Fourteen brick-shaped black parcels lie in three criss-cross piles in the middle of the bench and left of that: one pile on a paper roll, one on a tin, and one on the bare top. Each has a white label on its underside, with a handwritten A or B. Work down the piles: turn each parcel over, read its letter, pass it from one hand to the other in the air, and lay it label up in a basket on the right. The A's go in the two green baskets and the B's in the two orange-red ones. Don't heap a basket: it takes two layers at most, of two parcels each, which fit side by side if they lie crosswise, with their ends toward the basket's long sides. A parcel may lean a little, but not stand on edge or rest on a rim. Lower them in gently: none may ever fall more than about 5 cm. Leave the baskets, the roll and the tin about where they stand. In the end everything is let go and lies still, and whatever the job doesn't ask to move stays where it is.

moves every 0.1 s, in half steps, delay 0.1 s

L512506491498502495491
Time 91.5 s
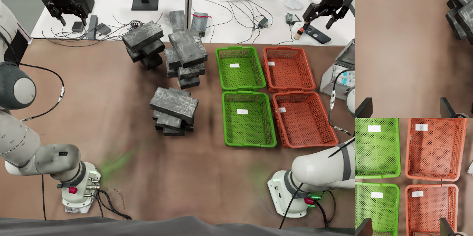C564 R643653426503600494600497504088e639614316 L385662444497600501600503500088e376613327

L523512483497504489491
L539520467496506479494
L546522459496506475500
L550526455497506473500
L551528458497508473500
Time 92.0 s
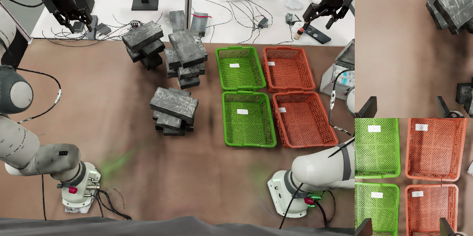C564 R643653426503600494600497504088e639614316 L394666437512599497599488496079e376611322

L553528459495508472500
L551526458495506472500
L551524458497506473500
L552526456497508473500
L552526456497508473500
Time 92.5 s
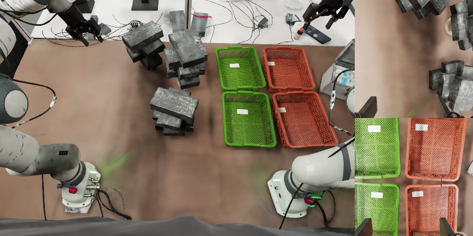C564 R643653426503600494600497504088e639614316 L409672426535593491593464491079e376609314

L552526460495506472500
L553526459494506474500
L551526458496508475500
L553526459497506473500
L551524458495506472500
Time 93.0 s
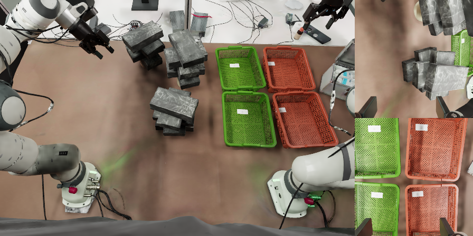C564 R643653426503600494600497504088e639614316 L423679415556581483580442487079e377608309

L552524456495506472500
L553524459497508473500
L551524458497506473500
L551524458495506472500
L551524458495506472500
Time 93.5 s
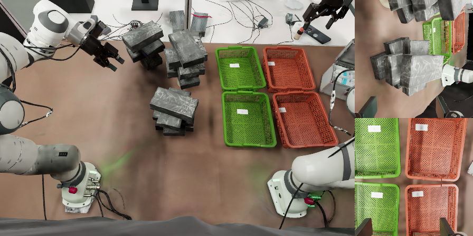C564 R643653426503600494600497504088e639614316 L436686404573564475562423486079e377608307

L553524459494508474500
L547522465496506475500
L540518470496504479500
L530514475498504483500
L517506486500504491500
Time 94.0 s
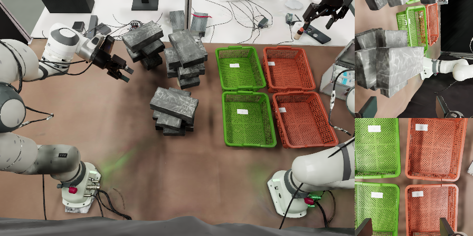C564 R643653426503600494600497504088e639614316 L448692394583546468544411486079e377608309

L515506490499502493500
L516506488498502492500
L518508485498502492500
L514508492499502493500
L510504494499500493500
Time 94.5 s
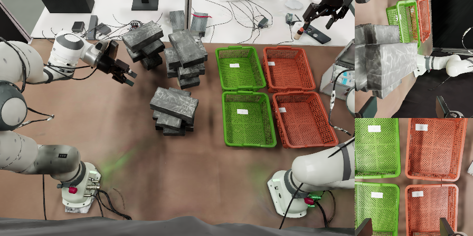C564 R643653426503600494600497504088e639614316 L452693390585539466537408487079e377609311

L512504491499500493500
L512506491498502495500
L512504491498502495500
L508502498
hold
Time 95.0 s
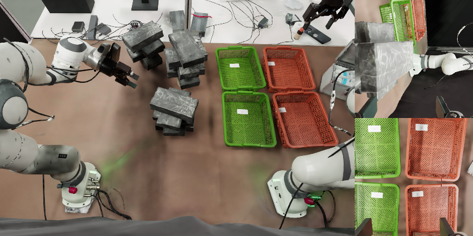C564 R643653426503600494600497504088e639614316 L455694388587535464532406487079e378609313

hold
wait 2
L504512497500500496500
L509524496498500492500
L517546494493500487500
L523556497493498484500
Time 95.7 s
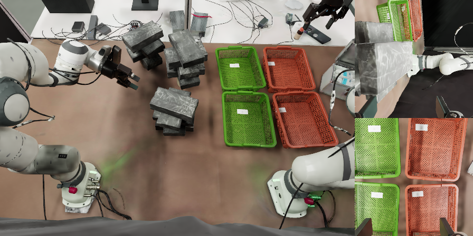C564 R643653426503600494600497504088e639614316 L456698388588531464528405489079e378610316

L525560496494498483500
L524560495494498483500
L524558495494498483500
L524558495495498481500
L524556495494500483500
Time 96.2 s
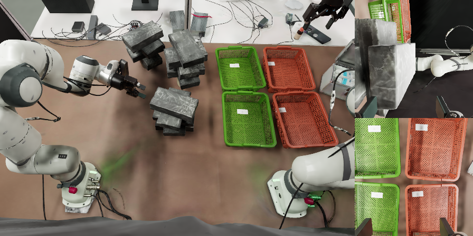C564 R643653426503600494600497504088e639614316 L462713386592514464513401495079e379616333

L526554494494500483500
L537542491494500485500
L544532488495500488500
L533514491
L527506492
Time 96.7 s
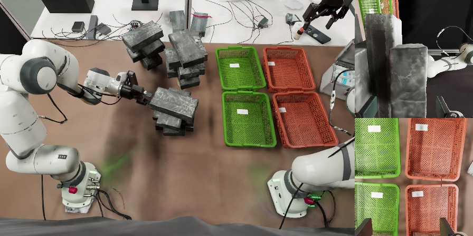C564 R643653426503600494600497504088e639614316 L471725383593500464500400500079e380624348

L525500491
L532502488
L520502493
L512500495
L510500494
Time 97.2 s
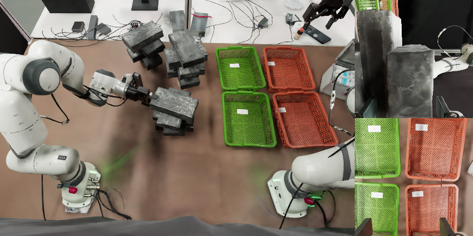C564 R643653426503600494600497504088e639614316 L477725381593500464500400500079e383625348

L517500491
L516502493
L514502496
L512502495
L512502495
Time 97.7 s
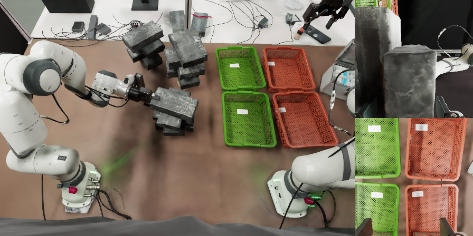C564 R643653426503600494600497504088e639614316 L480725380593500464500400500079e384625348

L506502497500498500460
L503502499500498500460
L501500498500500500460
L500500500500500500460
L501502498500500500460
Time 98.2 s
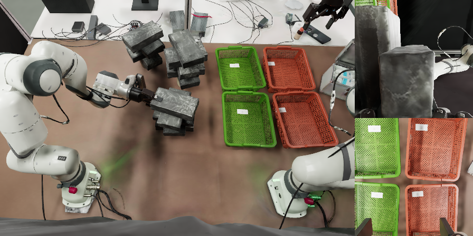C564 R643653426503600494600497504088e639614316 L481724380593499464499400500054e384625348

L499508497501500503460
L499508497501500503460
L499506497501500503460
L499506497
L501506498
L501506498
L501506498
R488498493500492500500 L498492499
R473494487500486500500 L496478500
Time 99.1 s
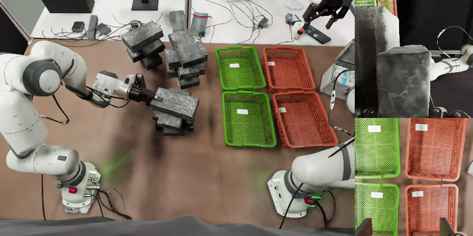C564 R643653426503600494600497505088e639614315 L481724380593500464500400500051e384624347

R452490475502476501500 L496452503495500502490
R442488468501468503500 L498430503487498502490
R437490465501464503500 L510436506476496502490
R438490468502464501500 L519450506468494505490
R440490469502466501500 L530464508465494506490
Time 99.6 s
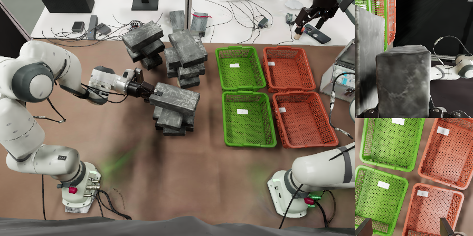C564 R630651419503600495595498532088e637612309 L482713381594499467503401513050e383619339

R441490467501466503500 L532466509465494506490
R441490467499466502500 L538464510467496506490
R440490469499466502500 L541468509465494506490
R438488468502466501500 L543470513465494506490
R439488466501466503500 L545470509467494506490
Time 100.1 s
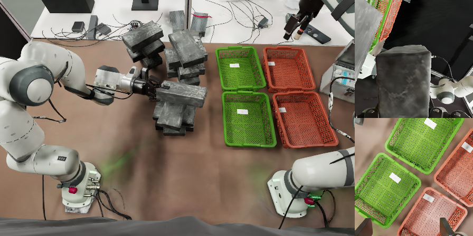C564 R613648411503600497580499560088e635610303 L491705383596494473508411545050e385618337

R439490466501466503500 L549472511467494506490
R438490468499466502500 L550472512464494507490
R440490469500466500500 L551474510465494506490
R441488467502466501500 L553474511467494506490
R440486469501466503500 L557474513467494506490
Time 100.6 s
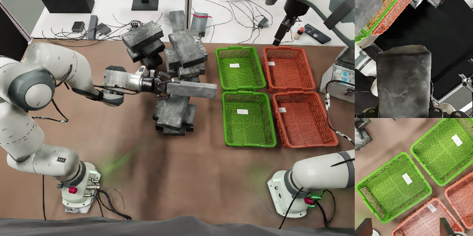C564 R597645403503600498556500583088e633610298 L504700386598493480510431572050e388617335

R441488467501466503500 L557474513465494506490
R440490469499466502500 L557476513465494506490
R438488468499466502500 L557480513465494506490
R438486468499466502500 L558478514467494506490
R439486470501466503500 L558476514467494506490
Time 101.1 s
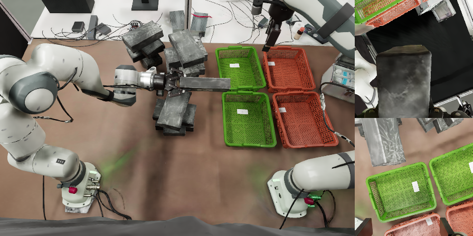C564 R581641394501600499527501596088e631610296 L518695388599494487509458591050e391618334

R439488470501466503500 L557478513465494506490
R443488470501468503500 L554480514468496505490
R464492482500480500500 L534486510480498503490
R489498496 L531484510482496504490
R503500504 L532486509477496503490
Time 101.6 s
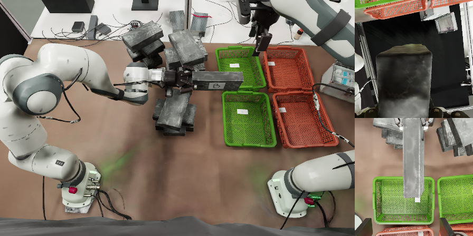C564 R568639387500600500502500600088e630610296 L530692391600497493507484599050e395619335

L539482508480496503490
L526488507488498500490
L516492509486498501490
L516490504483498502490
L520486505485498503490
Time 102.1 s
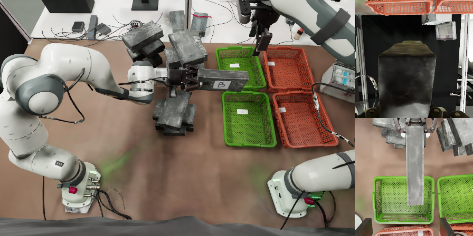C564 R568639388500600500502500600088e629610296 L536690392600500496504501600050e397620335

L519488504486498501490
L511492504491498500490
L512492507487498499490
L513492505477500501490
L516490504475500500490
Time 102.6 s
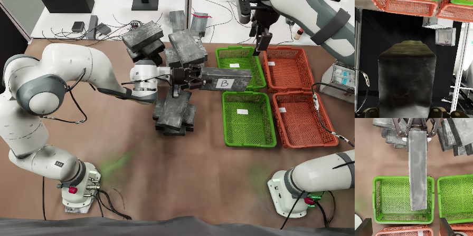C564 R568639388500600500502500600088e629610296 L539689393600501497502515599049e397620336

L510492503454500500490
L504494500429500499490
L502492501410500500490
L502494501400500503490
L502494501395502503490
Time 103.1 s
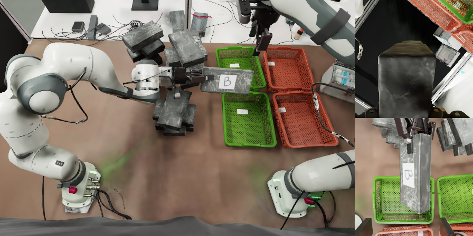C564 R568639388500600500502500600088e629610296 L541688393600501498501570572049e397621337

L502492501394502500490
L501492503410500500490
L500494500430500502490
L501492498465502501490
L500492500494502499490
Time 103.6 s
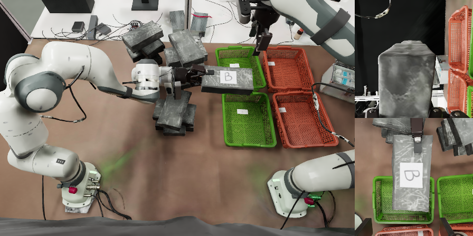C564 R568639388500600500502500600088e629610296 L541688393600501497499600501049e396621338

L501494503
L503494499
L503494499
L502494501
hold
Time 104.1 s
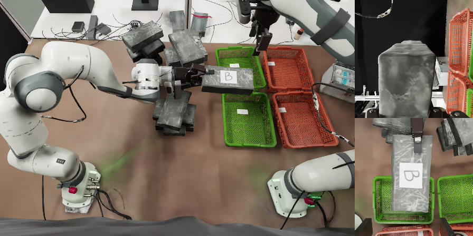C564 R568639388500600500502500600088e629610297 L541688393600500497500600500049e396621338

hold
hold
R500512500491502500500 L503498495507500499490
R502526501483502502500 L507498488517500498490
R500546504470504504500 L515496477527500497490
R502554505463504505500 L521494471534498496490
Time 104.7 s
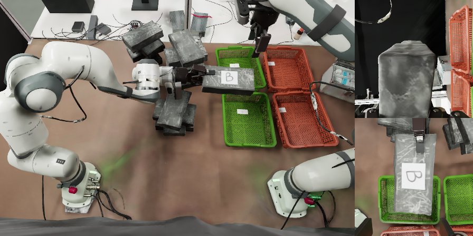C564 R568643387500600491503509600088e629611301 L542687392600500496501600509049e396621338

R500556500461502504500 L522494469537498495490
R498554503461504504500 L520496472539498496490
R500554500461504504500 L517496473539498496490
R499554502461504504500 L519496474536498497490
R499554502461504504500 L521494471536500497490
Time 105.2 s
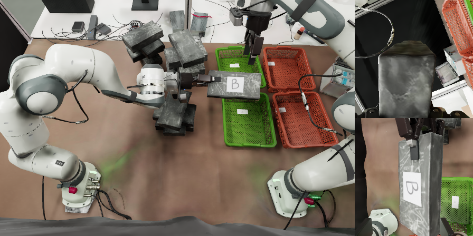C564 R569659388497590457505543590088e626616318 L548686384600497496504590543049e399621336

R500552500461504504500 L520494472539500496490
R498554495466504504500 L519494474539498496490
R497556489471504502500 L519496474536498497490
R495532488486504501500 L513498485520498497490
R496522482495502502500 L504500497
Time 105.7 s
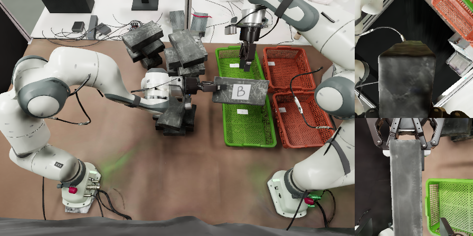C564 R569674386495573432507568573088e625623332 L553684376600496494507571570049e401621335

R498520476 L498502503
R499530469
R496524482
R498514487
R498512487
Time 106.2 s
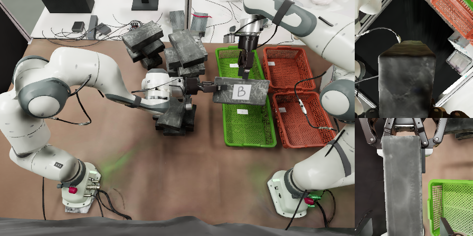C564 R569679381494572431507569572088e626621328 L553684377600495495507570571049e401621335

R497516485
R496514486
R497510489
R499510490
R499512490
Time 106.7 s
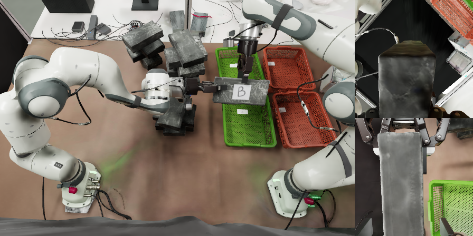C564 R568682378494572431507569572088e626619325 L553684377600495495507570571049e401621335

R498508492
R498504495499502502460
R497500496500502500460
R499502497500502500460
R498500499500500500460
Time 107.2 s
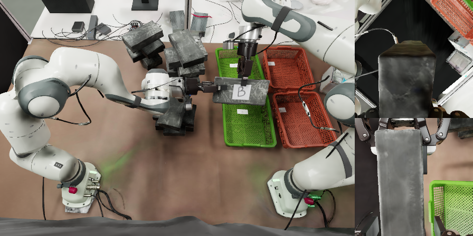C564 R568683377494572431507570572070e626619324 L553684377600495495507570571049e401621335

R498500499500500500460
R500500500500500500460
R500502500500500500460
R500502500500500500460
R500502500500500500460 L500498500500500500530
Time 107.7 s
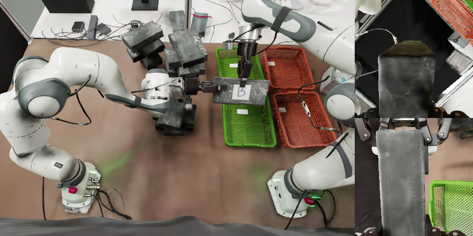C564 R568683377494572431507570572049e626619324 L553685377600495495507570571049e401621335

L500498500500500500530
L486500501500500500530
L471506502501500503523
L447506505499500502514
L434504504500500500506
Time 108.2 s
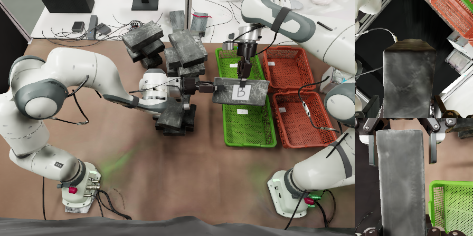C564 R568684377494572431507570572049e627618324 L549684377600495496506570571077e400620333

R514498499 L429506513497498501500
R529500498 L432508519495496502500
R552506493 L439506530492494502500
R564512488 L442506534490494501500
R566520484 L445504538489492503500
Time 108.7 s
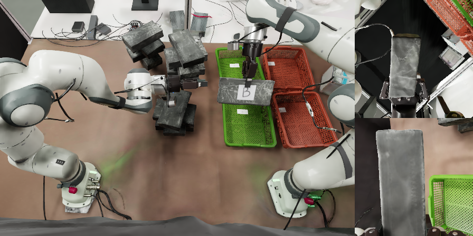C564 R575684376494572431507570571049e628617322 L532685383600496500503574567080e393614325

R561526486500498500490 L445504538489492503500
R559530485 L444504535489492503500
R561530486 L443506537490492501500
R562528487501498503490 L442508538490492501500
R562528484 L445506538489492503500
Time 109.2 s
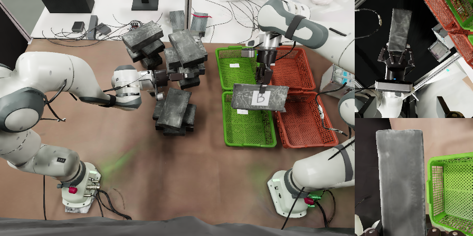C564 R592690373495571430506570571049e632614315 L518685394600497509497580560080e389612320

R559530485500496500490 L445504536489492503500
R562530484 L445504538489492503500
R561528486 L445506538487492502500
R563528485500498500490 L445506538489492503500
R562528484 L445506536489492503500
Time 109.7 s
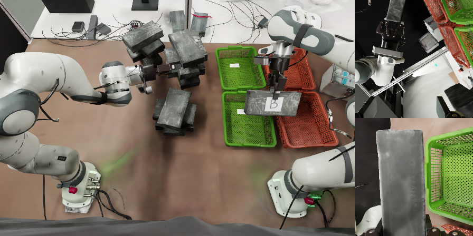C564 R608697370497571430504570571049e635612310 L503685405598500518491586550080e387611316

R561528486 L445506538489492503500
R561528486502498501490 L445508538489492503500
R563528485 L445508538489492503500
R559528485501496498490 L445506536489492503500
R561528486 L445506538488490505500
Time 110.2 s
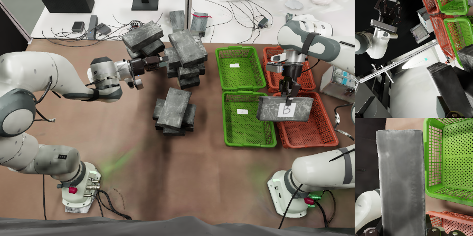C564 R624704366498571430503570571049e637611307 L489686415596503526486590541080e384610314

R561528486 L445508538488490505500
R563528485499498502490 L446508539489492503500
R562528484 L446508539489492503500
R560528488500496500490 L445508540489492503500
R560530488 L446506539488492505500
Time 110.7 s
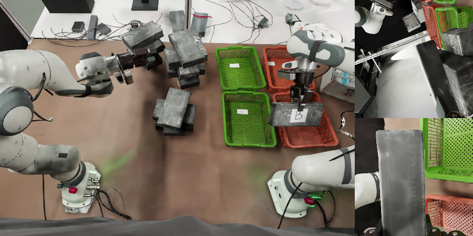C564 R640711363500570429501571570049e639611306 L474686426593508535481594530080e382609313

R561528486 L445506540486492504500
R562528484500498500490 L445506540489492503500
R562528487 L445508540489492503500
R561530486500496500490 L445510540488492505500
R562530487 L446508543488492505500
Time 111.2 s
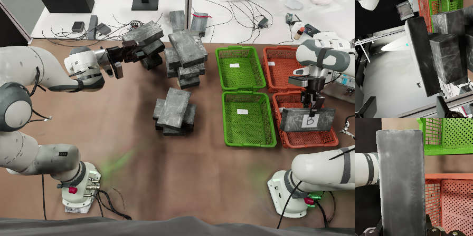C564 R656719359501570429500571570049e641611306 L460686437590513541478596518080e380609314

R562528487 L449508542487490502500
R561528489500498500490 L447512541487490502500
R560528488500496500490 L446510543489492503500
R561530486 L445508545488492505500
R537518491 L445508545488492505500
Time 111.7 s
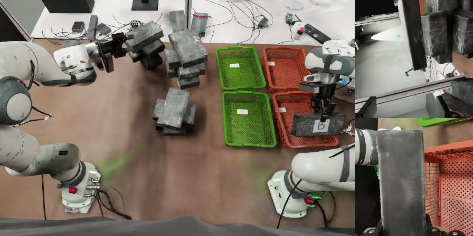C564 R672726356503570429498571570049e644612308 L445687448586519548476597506080e378610316

R511506497 L447510541488492505500
R494498503 L445508540487492502500
R495498502 L444510542487490502500
L445510545489490503500
L446510543488492505500
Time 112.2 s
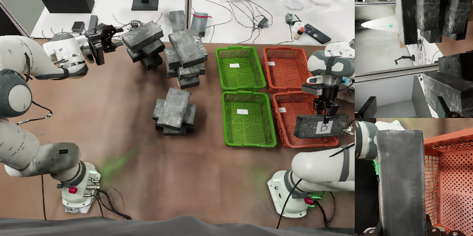C564 R675727355503570429498571570049e645612309 L431687458581525553474596494080e376611321

L450508541489492503500
L467508525492496502500
L478508520494496503500
L478508520494496503500
L470506525494496503500
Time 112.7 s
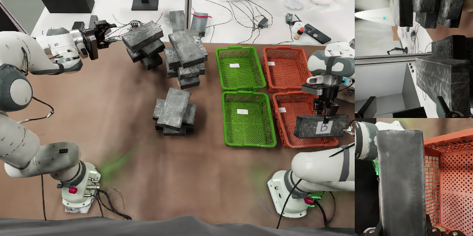C564 R675727355503570429498571570049e645612309 L421688466578530555474595485080e374612324

L477510517495498502500
L483508514
L487506511497498501500
L487506511
L484508512496498503500
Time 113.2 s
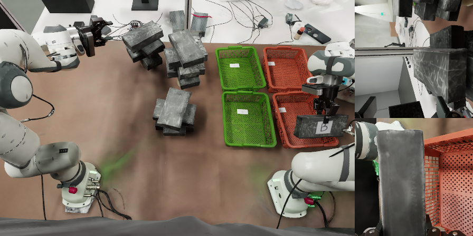C564 R675727355503570429498571570049e645612309 L416688469576532556474595482080e373613326

L487508511
L490506510496498503500
L494508506
L495508504
L496508503
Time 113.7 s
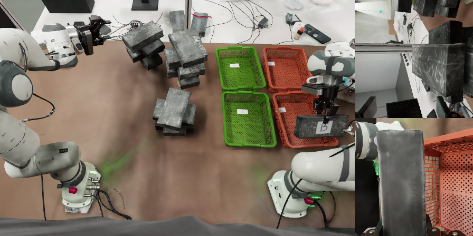C564 R675727355503570429498571570049e645612309 L414688471575533557474594479080e373613327

L497508501
L499506502
L499506502
L499506502
hold
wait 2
